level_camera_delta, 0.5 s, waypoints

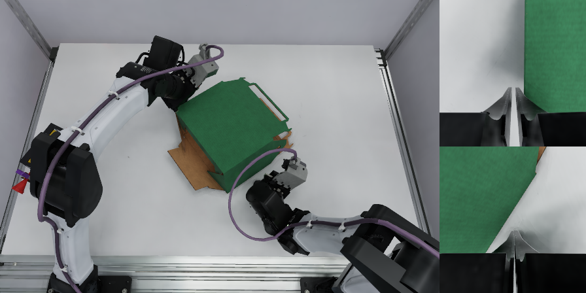R 110 842 273, -1 56 83, 86 44 -28, 0. L -103 748 480, 38 82 42, 57 15 -81, 0. Camera 860, 0 91 42, 100 0 0

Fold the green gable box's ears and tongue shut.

R509497505503506497500 L500500500500500500500
